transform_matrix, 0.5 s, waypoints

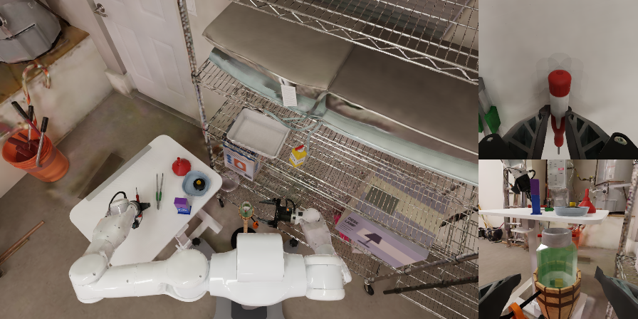R 358 -47 -61, 19 98 -12, 98 -19 0, 87. L 351 551 11, 41 12 -91, -29 96 0, 18. Camera -100 42 1297, 49 1 -87, 1 -100 -1
right matrix: 0.019 0.982 0.189 0.358 0.114 -0.190 0.975 -0.047 0.993 0.003 -0.116 -0.061; gripper: 0.087
left matrix: -0.866 -0.291 0.407 0.351 -0.266 0.957 0.120 0.551 -0.424 -0.004 -0.905 0.011; gripper: 0.018

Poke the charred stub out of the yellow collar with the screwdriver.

right matrix: 0.018 0.982 0.188 0.358 0.114 -0.189 0.975 -0.047 0.993 0.003 -0.115 -0.062; gripper: 0.088
left matrix: -0.870 -0.286 0.403 0.349 -0.259 0.958 0.120 0.552 -0.420 0.000 -0.907 -0.004; gripper: 0.000
